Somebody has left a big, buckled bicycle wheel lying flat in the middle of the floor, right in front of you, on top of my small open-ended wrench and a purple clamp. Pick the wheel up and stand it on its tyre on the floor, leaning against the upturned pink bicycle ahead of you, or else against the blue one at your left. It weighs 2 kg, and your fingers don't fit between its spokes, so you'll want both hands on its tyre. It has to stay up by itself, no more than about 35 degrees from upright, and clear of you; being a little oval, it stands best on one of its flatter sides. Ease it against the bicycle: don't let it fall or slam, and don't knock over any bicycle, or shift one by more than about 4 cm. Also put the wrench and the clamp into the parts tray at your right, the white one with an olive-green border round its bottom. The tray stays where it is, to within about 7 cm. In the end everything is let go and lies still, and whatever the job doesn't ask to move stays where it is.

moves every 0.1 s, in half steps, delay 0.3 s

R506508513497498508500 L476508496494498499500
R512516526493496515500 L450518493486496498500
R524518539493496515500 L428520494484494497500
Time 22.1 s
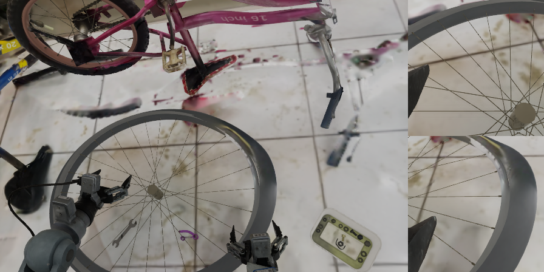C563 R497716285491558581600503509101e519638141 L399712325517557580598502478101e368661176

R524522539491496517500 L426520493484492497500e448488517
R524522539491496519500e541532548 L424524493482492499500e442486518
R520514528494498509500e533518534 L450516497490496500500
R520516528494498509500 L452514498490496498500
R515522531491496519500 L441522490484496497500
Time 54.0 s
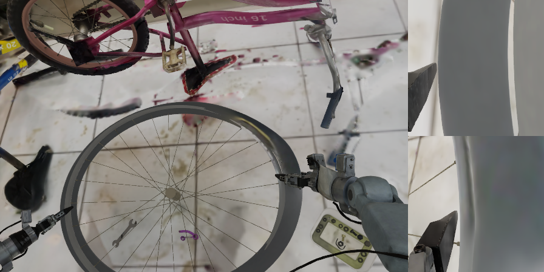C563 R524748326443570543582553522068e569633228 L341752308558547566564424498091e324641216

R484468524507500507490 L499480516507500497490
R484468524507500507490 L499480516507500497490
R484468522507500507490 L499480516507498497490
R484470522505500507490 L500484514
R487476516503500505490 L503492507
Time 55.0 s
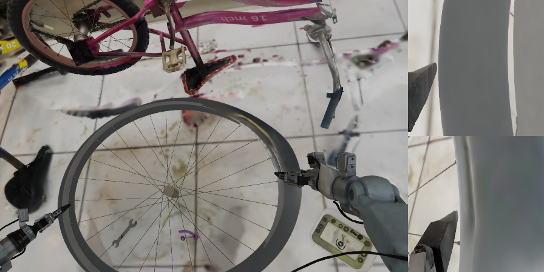C563 R524745327442568545581554523068e570632227 L340749310558544569564423495091e323641216

R493496503 L505502497
R494498501 L505502497
R494498501 L505502497
R494498501 L505502497
R494498499 L505502497
R494500499 L504502499
R494500499 L504502499
R494500499 L504502499
R494500499 L504502499
R494500499 L504502499
R494500499 L504502499
R495488493504500501490 L503494492502502500490
R494478487508500501490 L504486489506502501490
R494464475512500502490 L503474480512502500490
R494456464516498501490 L503464472516500501490
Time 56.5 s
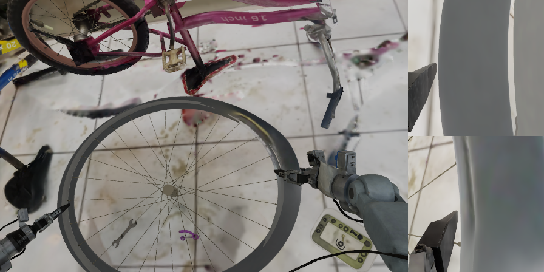C563 R523743328442567546581554523067e570631227 L340748310558543569563423495091e323641215

R493438458522498502490 L502448466522500502490
R492428454526498500490 L502436466526500500490
R492424452526498500490 L502432466528500501490
R492424450528498501490 L501430468528500501490
R493426446528500501490 L502432466528502503490
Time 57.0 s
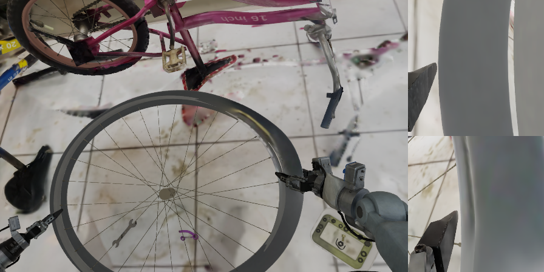C563 R523730323441558557580550532067e576623217 L340738304558532575564425483091e320636209

R494430442526500500490 L501434462526504502490
R494434454526498500490e510458467 L503438462524506504490e494478462
R496438467526496500490e506470475 L504440464519506507490e492472464
R498434500528494501490 L507436481517506509490
R500436524528492501490 L513438494514508511490
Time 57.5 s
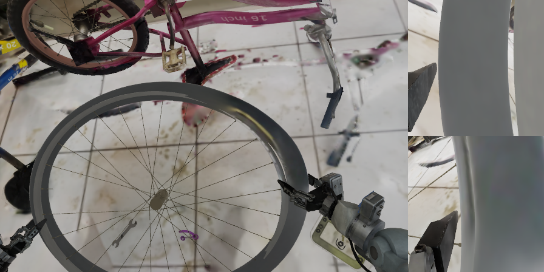C563 R522709312440540570580541545067e582608207 L339720296559513580565434463091e318630200

R503434543526492500490 L514434511512506510490
R505434554522492500490 L517434517510504510490
R504436562518492499490 L518436525509504508490e483452495
R505440566515492496490 L517438531507504507490e487460494
R503456567509492493490 L514450537507504507490
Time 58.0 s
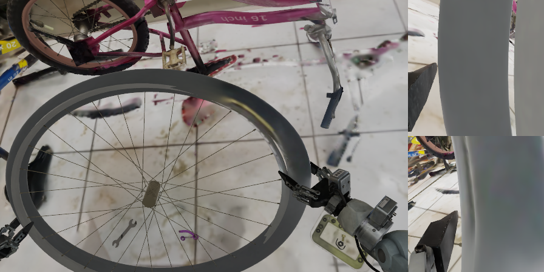C563 R522692317436521574576531557067e582607205 L340704294561508579569446452091e314620196

R505472566506492489490e491534517 L513460543509504508490
R505486552502492488490e491530515 L512472535507504505490
R507490552500494488490 L513474541509502506490e505514495
R506494562498492486490 L511474553509502506490e509524493
R504492558498494487490 L508470550510500502490
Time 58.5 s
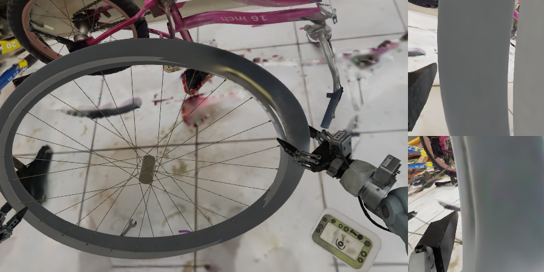C563 R522679333431516570572523566067e581612209 L341693302561508579572454449090e310611197

R504490558498496487490 L505470556511500504490
R506498562496494485490 L504478558509500506490
R503496555498494487490 L503480551508500503490
R504498558500496488490 L503484555510500504490e514542511
R506508562498496486490 L501488563510500504490e520554516
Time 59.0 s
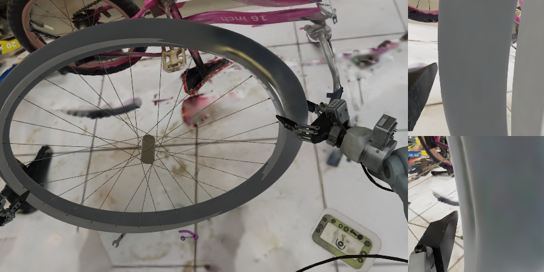C563 R522676348429524566570518569067e578618218 L342689314561506579574460446090e312616198

R504506558498498489490 L498480560510500502490
R504510558499498492490 L497484566512500502490
R508522562500498490490 L498500571512500502490
R509522556499500492490e468524553 L500502561510498500490
R509522556501502494490e465524553 L499498563510498500490
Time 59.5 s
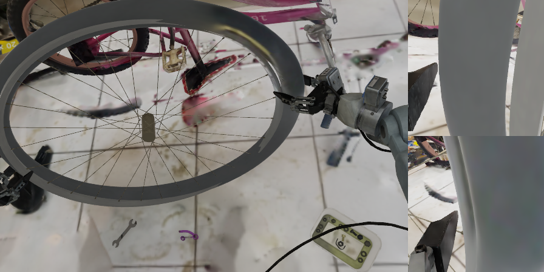C563 R522674364429531563568512572067e573623231 L342687327561503579575466444089e315625203

R510522559503502494490 L499502565510500502490
R509520556503502494490 L499500563510500502490
R509516532 L499496538506500501490
R510516524501502496490 L501496531504500499490
R510516526 L500498533504500499490
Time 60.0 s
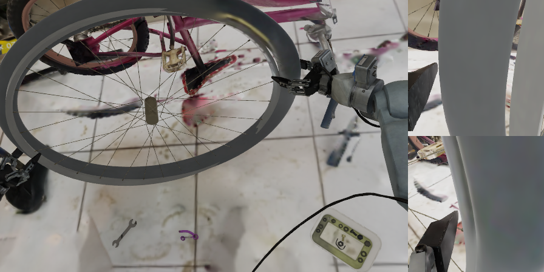C563 R522677378429533563568508573067e565628245 L342689342561498580576472441089e321637214

R509512530503502496490 L500496535
R508512524 L501494529506498501490
R509514518502502498490 L500496522
R509512516 L500496522
R507510517 L498492522
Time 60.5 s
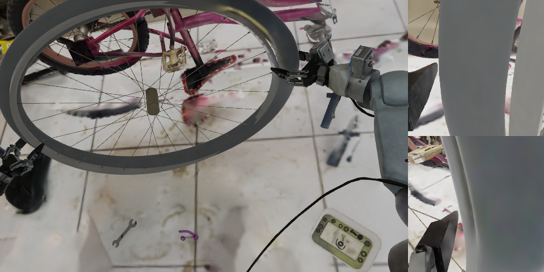C563 R523678385429532563568506573067e560629253 L342690349561496579576474440089e325642221

R507506517 L498492522504498499490
R505508517503502496490 L498494522
R506508511 L499496516
R505510507 L498494510
R506508503 L499494508
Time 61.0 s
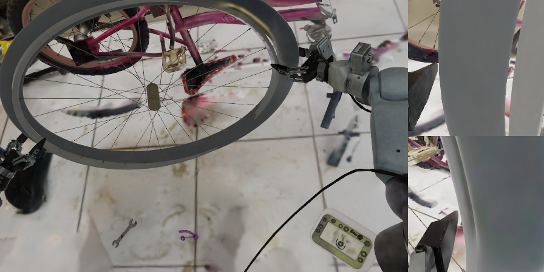C563 R523678388429530564568505573067e557629257 L343690353561495579576475440089e326644225

R506508503 L499494508
R506508503 L499494508
R506508503 L499494506
R506508501 L499494506
R504506501 L499494506
R504504501 L499494504
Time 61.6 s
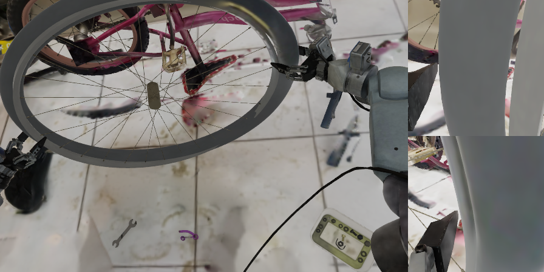C563 R523678389430530564568505573067e556629258 L343690354561494579576475440089e327644226

R504502501 L497496504
L498498502
hold
hold
hold
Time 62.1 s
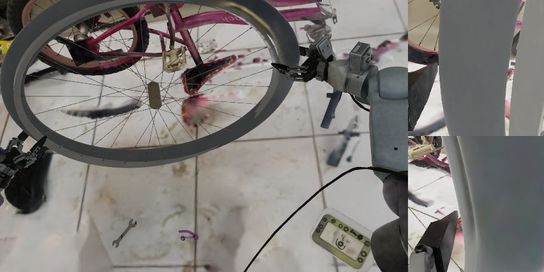C563 R524679390430531565569504572067e556629259 L343689355561494579576475440089e327644227

hold
R494500511494498497490 L493510505494500497490
R488500524489498496490 L491520507489498496490
R484498532487498496490 L489526506487498494490
R486502532487498496490 L491530507487498494490
R492506525490500496490 L495530503490500496490
R495508515494500497490 L498526502492500499490
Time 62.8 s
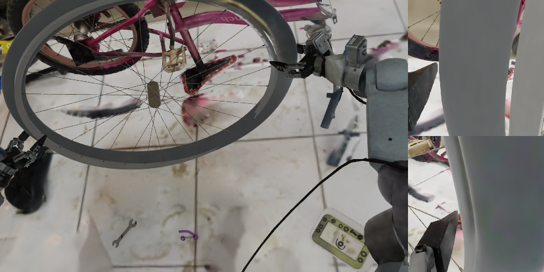C563 R522680392430536562568506573067e553627263 L342691356560496580576471442089e328645228

R499510508 L500522500
R501508506498500500490 L500520498
R501504504498502500521 L500512498
R502502500498502502521 L501510496
R500502498498500502518 L503510496
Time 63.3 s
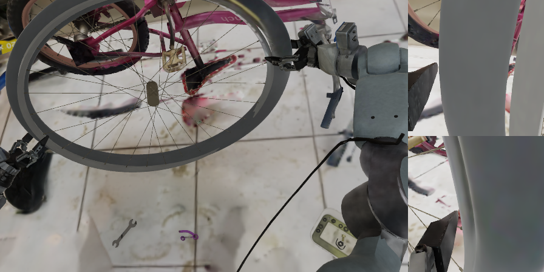C563 R520682397431542559567508574067e546623272 L340696357558499581576465445089e329646230

R508518491496502499506 L501512494
R510520492 L499512494
R508522489 L499512494
R505516493 L499512494
R507508493498500500514 L499512494
